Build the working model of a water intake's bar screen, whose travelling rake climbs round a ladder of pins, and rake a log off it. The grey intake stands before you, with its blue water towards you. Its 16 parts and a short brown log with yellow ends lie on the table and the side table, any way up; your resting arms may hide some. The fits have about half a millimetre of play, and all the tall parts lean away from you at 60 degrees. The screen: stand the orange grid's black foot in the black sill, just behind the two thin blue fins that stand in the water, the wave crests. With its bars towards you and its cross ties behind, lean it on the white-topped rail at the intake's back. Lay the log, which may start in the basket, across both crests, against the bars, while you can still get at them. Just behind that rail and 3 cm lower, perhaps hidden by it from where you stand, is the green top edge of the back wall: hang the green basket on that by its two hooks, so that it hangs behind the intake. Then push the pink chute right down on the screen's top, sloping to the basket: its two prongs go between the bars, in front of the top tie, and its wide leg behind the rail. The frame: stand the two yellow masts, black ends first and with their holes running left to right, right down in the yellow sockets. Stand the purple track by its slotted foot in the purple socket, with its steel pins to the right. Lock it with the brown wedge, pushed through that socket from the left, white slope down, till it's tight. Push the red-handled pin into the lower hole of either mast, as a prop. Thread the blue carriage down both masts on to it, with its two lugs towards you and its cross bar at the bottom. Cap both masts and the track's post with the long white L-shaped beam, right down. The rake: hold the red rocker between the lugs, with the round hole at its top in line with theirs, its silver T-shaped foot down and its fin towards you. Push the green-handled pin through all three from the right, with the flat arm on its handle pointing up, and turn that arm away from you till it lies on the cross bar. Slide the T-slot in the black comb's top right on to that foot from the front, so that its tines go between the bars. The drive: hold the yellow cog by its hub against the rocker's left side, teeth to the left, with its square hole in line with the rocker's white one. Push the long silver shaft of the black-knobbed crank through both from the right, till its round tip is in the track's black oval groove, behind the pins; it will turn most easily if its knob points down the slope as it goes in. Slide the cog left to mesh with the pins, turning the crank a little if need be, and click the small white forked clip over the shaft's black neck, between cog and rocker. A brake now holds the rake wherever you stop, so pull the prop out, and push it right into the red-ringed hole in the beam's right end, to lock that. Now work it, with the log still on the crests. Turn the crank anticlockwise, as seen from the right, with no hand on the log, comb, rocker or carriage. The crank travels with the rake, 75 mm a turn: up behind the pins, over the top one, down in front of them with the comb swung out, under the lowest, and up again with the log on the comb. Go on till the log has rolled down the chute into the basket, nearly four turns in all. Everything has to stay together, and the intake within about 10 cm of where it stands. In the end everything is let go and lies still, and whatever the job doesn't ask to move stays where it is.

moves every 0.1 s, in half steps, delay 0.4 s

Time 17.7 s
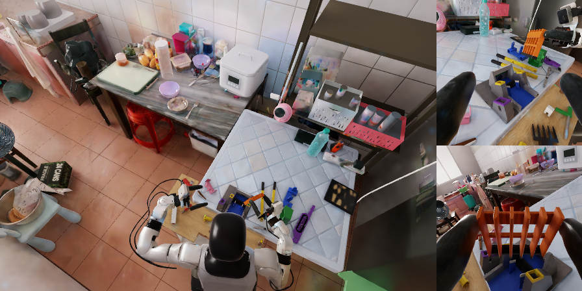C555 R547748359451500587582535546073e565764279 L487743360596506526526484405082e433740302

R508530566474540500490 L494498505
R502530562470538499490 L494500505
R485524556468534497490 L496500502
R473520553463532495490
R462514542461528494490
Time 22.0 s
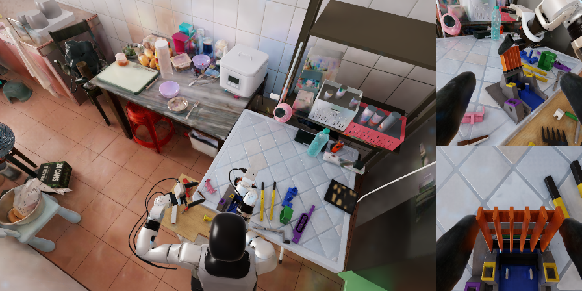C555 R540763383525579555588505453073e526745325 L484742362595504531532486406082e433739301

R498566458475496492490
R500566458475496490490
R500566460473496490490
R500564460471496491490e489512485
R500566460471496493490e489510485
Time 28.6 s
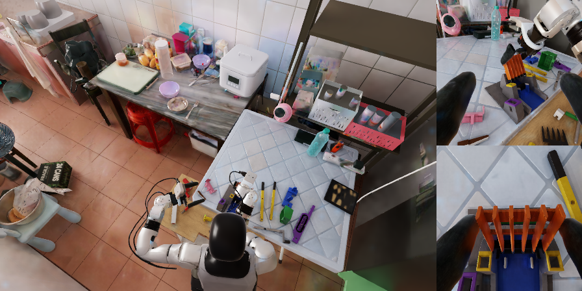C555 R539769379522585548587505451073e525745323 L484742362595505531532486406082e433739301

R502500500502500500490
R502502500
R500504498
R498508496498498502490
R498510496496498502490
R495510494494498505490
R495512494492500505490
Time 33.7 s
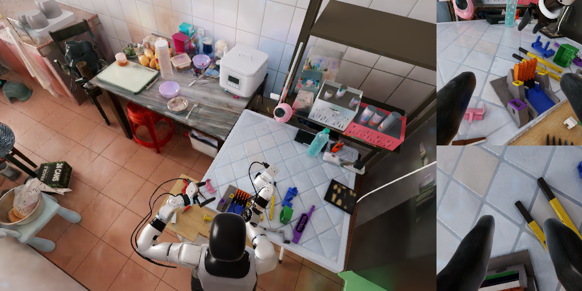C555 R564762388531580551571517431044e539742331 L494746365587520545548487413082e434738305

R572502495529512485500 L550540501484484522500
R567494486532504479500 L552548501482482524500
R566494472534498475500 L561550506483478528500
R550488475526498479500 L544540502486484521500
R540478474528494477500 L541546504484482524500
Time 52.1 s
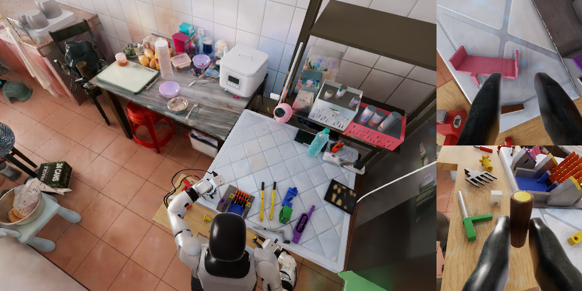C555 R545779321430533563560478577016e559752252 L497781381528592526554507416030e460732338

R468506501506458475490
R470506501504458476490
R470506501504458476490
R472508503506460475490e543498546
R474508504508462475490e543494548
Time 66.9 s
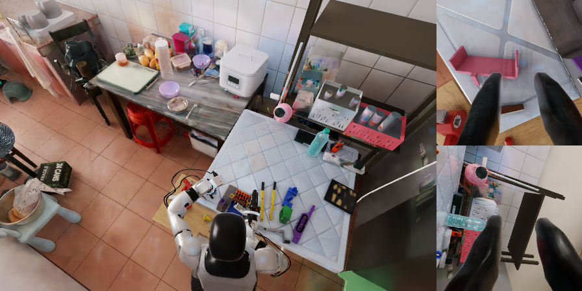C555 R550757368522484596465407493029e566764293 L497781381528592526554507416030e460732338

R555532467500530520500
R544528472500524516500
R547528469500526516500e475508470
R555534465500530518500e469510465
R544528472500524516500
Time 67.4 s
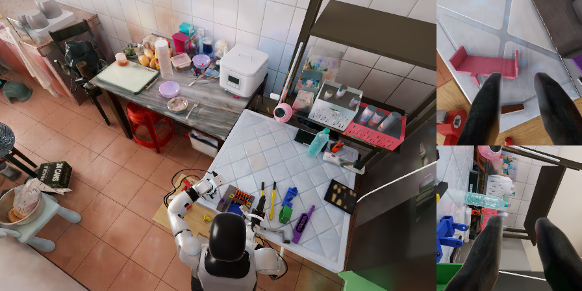C555 R561762363542489590477403498029e563765289 L497781381528592526554507416030e460732338

R542522476501522514500
R540524476499520514500
R542528472500522516500
R526518479499516510500e476504482
R520516482499512510500e474504482
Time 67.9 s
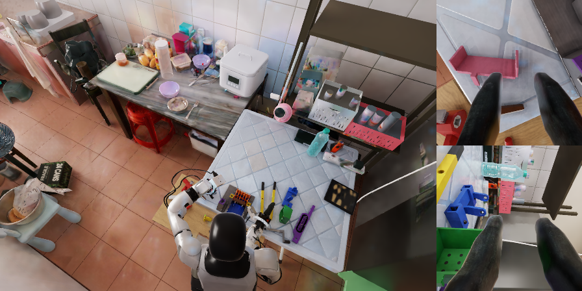C555 R573768357561495579490401502029e557767285 L497781381528592526554507416030e460732338

R519512484501510506500
R519508486500510504500
R513512489501508506500
R509512489499506506500
R509510489501506506500
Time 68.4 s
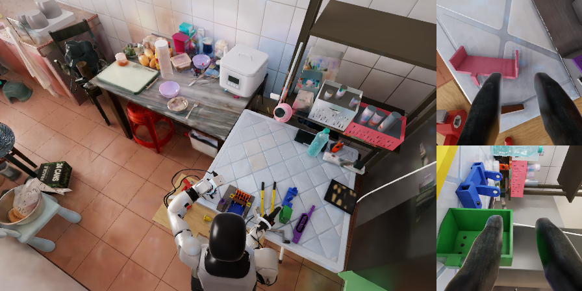C555 R580773353572502569500400503029e554768283 L497781381528592526554507416030e460732338

R507510489501506506500
R507510489501506506500
R503508492
R499506494
R496504496e489500493
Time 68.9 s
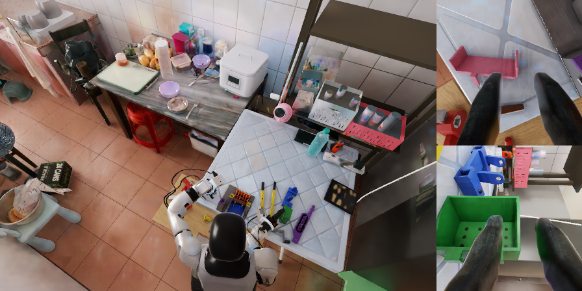C555 R585775351577504564504400502029e553768283 L497781381528592526554507416030e460732338

R494504497
R494500497
R494498499
R494498499
R496498498
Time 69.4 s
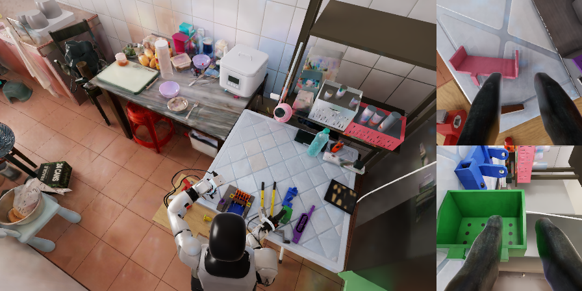C555 R586776350578506562506400502029e552768282 L497781381528592526554507416030e460732338

R496498500
hold
hold
hold
hold
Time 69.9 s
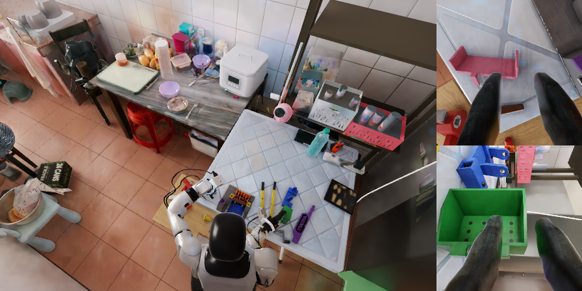C555 R586776349578506562506400502029e551768282 L497781381528592526554507416030e460732338

R494494503500494500488
R491488507500488500488
R501490514500488498493
R514496519502494500500
R522502520
R528506517
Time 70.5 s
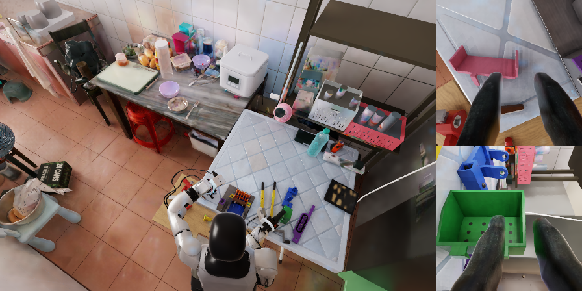C555 R585775350577506564506400502022e552768281 L497781381528592526554507416030e460732338

R527506513
R523506512
R519506508
R515504507
R512504503
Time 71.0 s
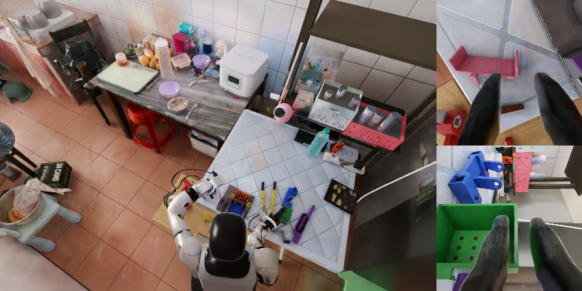C555 R587774354574505568505400501018e555768283 L497781381528592526554507416030e460732338

R510502501
R508502499498502500482
R506502499498502500482
R506502499500502500495
R506502497
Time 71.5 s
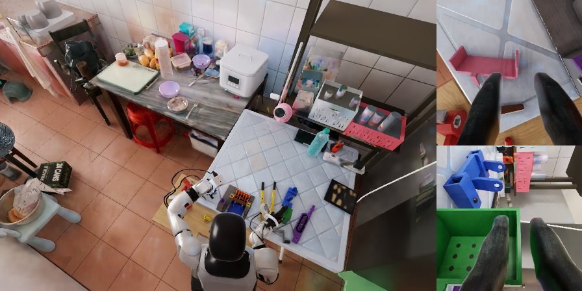C555 R589775356574505567506400502018e556768284 L497781381528592526554507416030e460732338

R506502497
R504502498
R502498498
R502494498
R500484498
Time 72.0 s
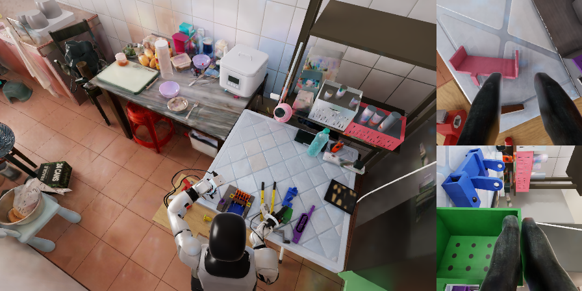C555 R590774356574505567505400502003e556768284 L497781381528592526554507416030e460732338

R498474498
R496474500
R496482502
R498488502
R498490502
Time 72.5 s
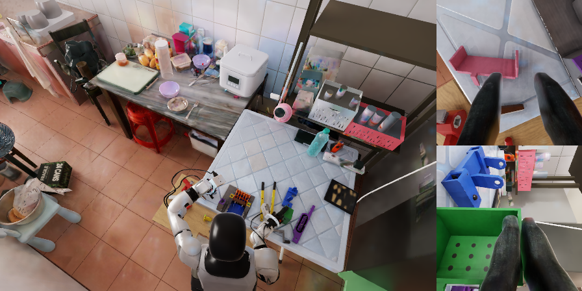C555 R591775355574507567507400503003e557767284 L497781381528592526554507416030e460732338

R498490502
R498490502
R498492502
R498494500
hold
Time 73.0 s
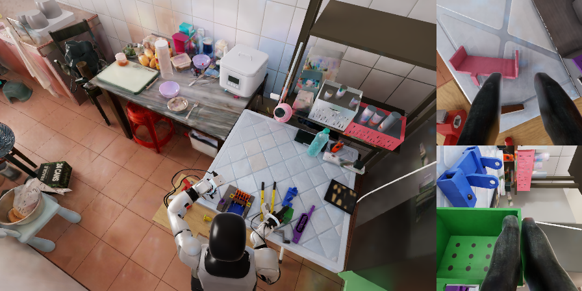C555 R590773355574507567507400503003e557767285 L497781381528592526554507416030e460732338

hold
hold
hold
R500502498498484500498
R498504498500466500498
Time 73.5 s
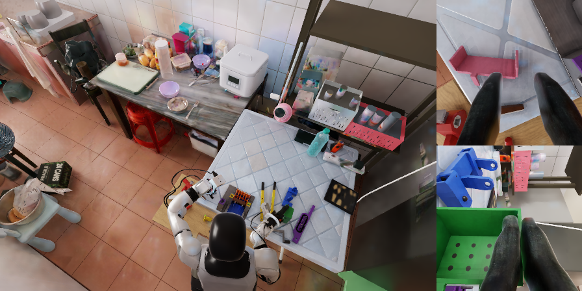C555 R590771356574505567506400502003e558767284 L497781381528592526554507416030e460732338

R494506499500454502498
R490502503503452506498
R492500503505454506498
R494500501505454508498
R496504498505454508498
R498506498503454508498
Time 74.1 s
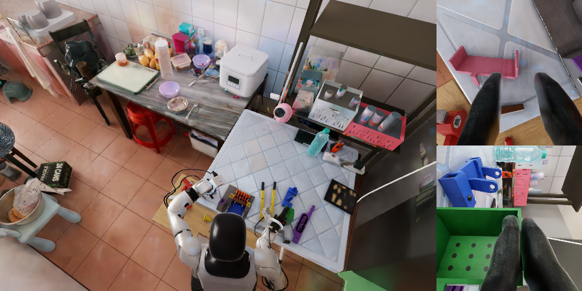C555 R590772354560506580503400505003e564764276 L497781381528592526554507416030e460732338

R502512496503456506498
R503512494503458506498
R507514493503474506498
R511514493501492506498
R514512495499502506498
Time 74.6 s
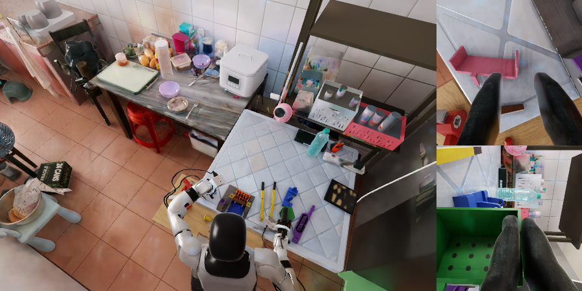C555 R587773354526506596502400506003e573754268 L497781381528592526554507416030e460732338

R516510495496504504498
R515510493496506504498
R515510493496506504498
R515510493496506504498
R515510493494506505498
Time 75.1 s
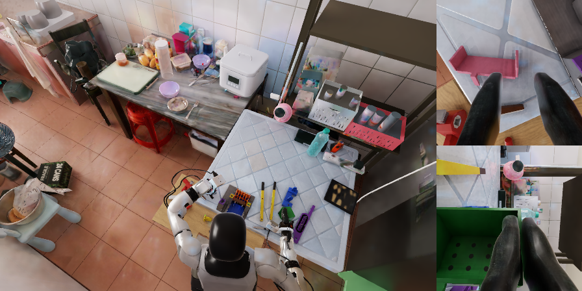C555 R586775354509503600501400503003e578750268 L497781381528592526554507416030e460732338

R514510495496504502498
R512508495
R508508495
R506506497
R506506497
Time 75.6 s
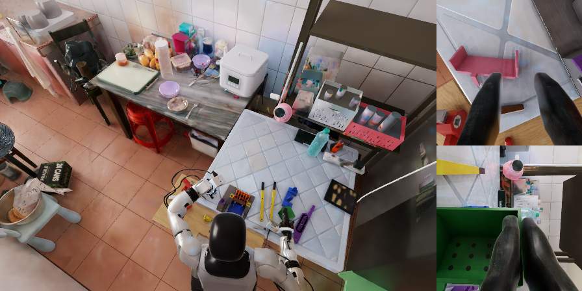C555 R586775354510503599503400503003e578750268 L497781381528592526554507416030e460732338

R506506497
R504506498
R504506498
R504506498
R504506498
R504506498
R504506498
R504506498
R502504498
R500502500500500500498
R500502500500500500514
R500502500498500500514
R498500500500500500510
R494494503
R494492503
R494492503
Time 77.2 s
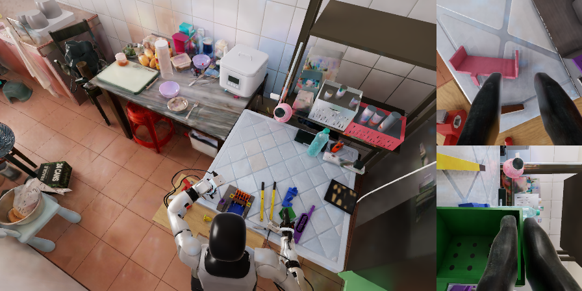C555 R588776354511504599503400504010e578750268 L497781381528592526554507416030e460732338

R494492503
R494492503502510500500
R498494502502522500500
R500494500502530498500
R502494500500532496500
R502494500500532496500
R502494500500532496500
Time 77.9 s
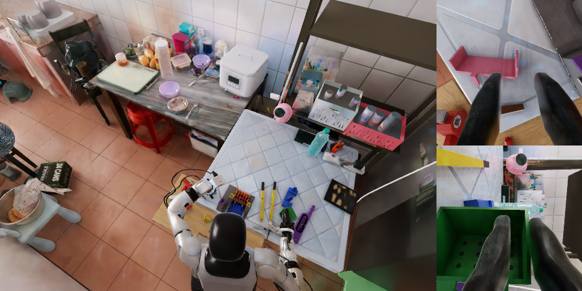C555 R588776353516505599505400505016e577751268 L497781381528592526554507416030e460732338

R502494502500532496500
R502494502500532496500
R502494502500532496500
R500494502500532496500
R500494502498532496500
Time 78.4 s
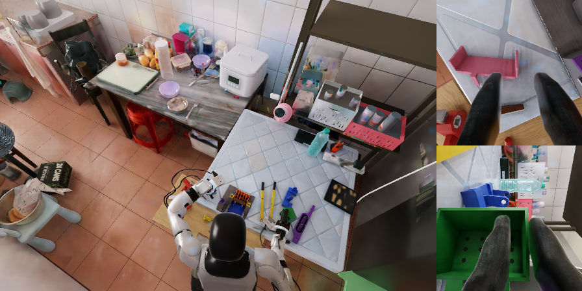C555 R589776353540506591507400503016e569758269 L497781381528592526554507416030e460732338

R502494502497532494500
R500494500499520494500
R498494500499508494500
R496492502502500496484
R494492505502498496484
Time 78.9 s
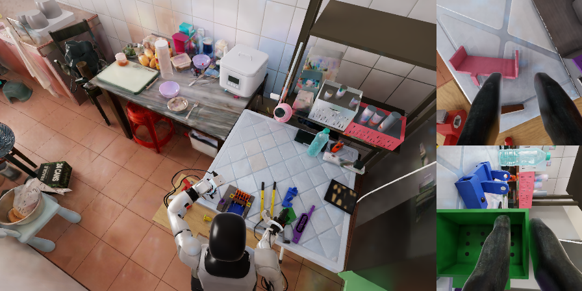C555 R590776354562507578508400503016e561765275 L497781381528592526554507416030e460732338

R492500505498498500495
R492504505
R492504505
R494504503
R494496503
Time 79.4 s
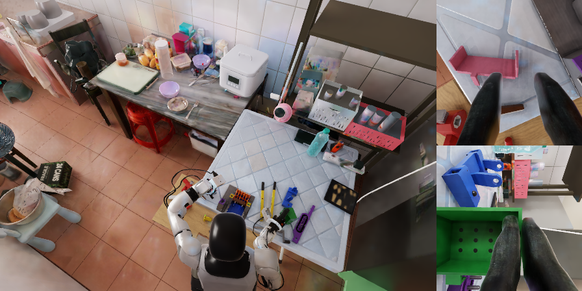C555 R591774353568504573504400501003e559766278 L497781381528592526554507416030e460732338

R494486503
R496466502
R500448502
R502452500506500497498
R504458500509502493498
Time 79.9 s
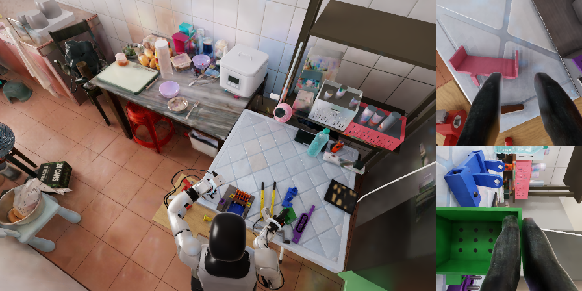C555 R590775353568505573505400503003e560766278 L497781381528592526554507416030e460732338

R504474502509502493498
R506476501507502493498
R504478502507502493498
R506478501507502493498
R504482502508502495498
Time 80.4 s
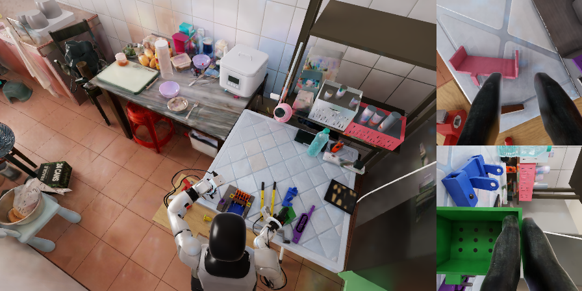C555 R589771353567510574509401506003e562765279 L497781381528592526554507416030e460732338

R502486502506500497498
R502492500
R502496500
hold
hold
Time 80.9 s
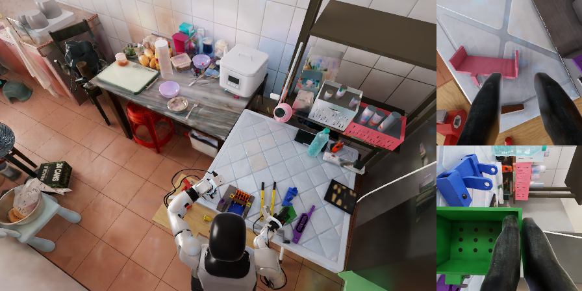C555 R589769354567507574506400504003e562765279 L497781381528592526554507416030e460732338

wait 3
R502500500
R508486497513488505498
R514474497523476512498
R516464499532468515498
R514456503536468519498
R516456500536468519498
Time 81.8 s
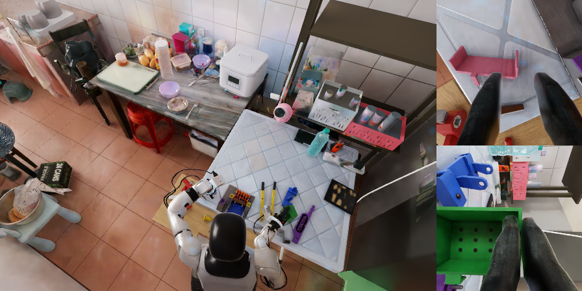C555 R590768353567505574506400502003e562765278 L497781381528592526554507416030e460732338

R518456498536468519498
R517466510536476523498
R516480523535484529498
R510504543527500536498
R503526558518514541498
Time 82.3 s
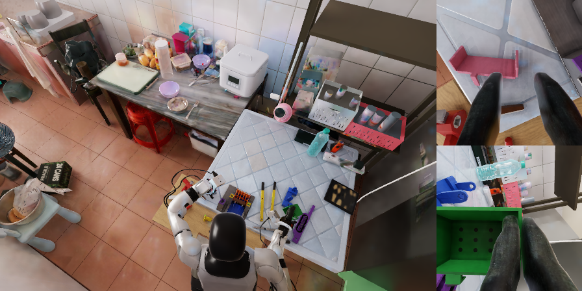C555 R594761352549494587517403483003e567760269 L497781381528592526554507416030e460732338

R498540566512522541498
R494550567506522542498
R490548565502522542498
R486542562500522542498
R482538560500522542498
